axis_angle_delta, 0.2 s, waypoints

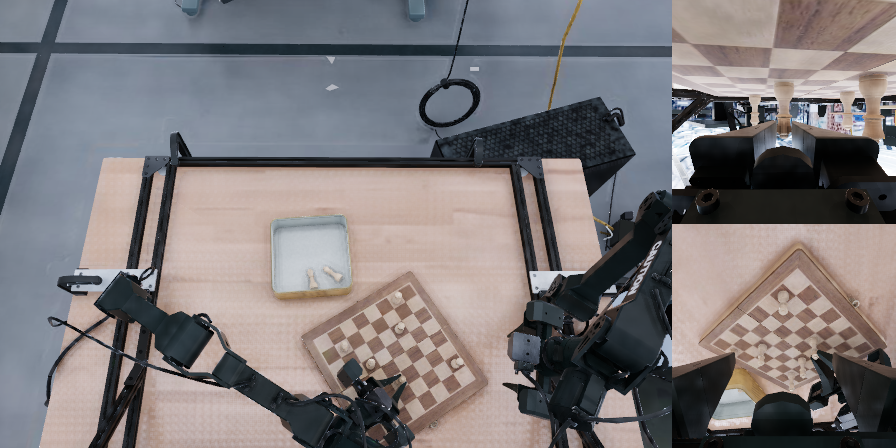R -138 -289 202, 9 37 -93, -98 22 0, 79. L -164 -106 66, 58 -73 -38, 78 62 0, 13. Camera -246 17 1069, 39 0 -92, 0 -100 0

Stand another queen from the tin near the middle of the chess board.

right position: 0.0 0.0 0.0; rotation: 0.10 0.86 -0.49 0.1; gripper: 7.9
left position: 0.0 0.0 -0.2; rotation: 0.41 -0.90 -0.16 0.6; gripper: 0.5
